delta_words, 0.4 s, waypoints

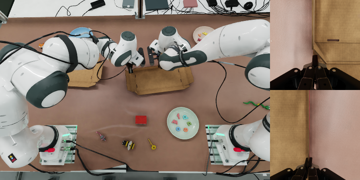R 159 902 497, 0 100 0, -13 0 99, 4. L -55 903 465, -2 100 -2, 14 -1 -99, 0. Camera 938, -2 94 33, 100 2 0

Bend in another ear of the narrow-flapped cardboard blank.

R right 1 down 1 near 2 tipaway 0 close 4 L right 12 up 19 near 30 tipaway 1 cw 2 tipright 1 open 1
